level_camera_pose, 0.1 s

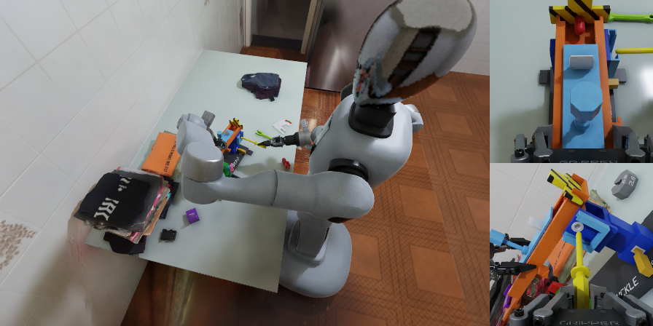R 76 882 719, -96 26 3, 25 87 43, 16. L -118 854 695, 24 86 44, 87 1 -49, 60. Camera 1041, 0 82 57, 100 0 0
R519720430404526503525587543016 L470714424524586544587501451060

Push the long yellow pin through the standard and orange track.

R518720430403525504524587543000 L470713424524586544587501451019
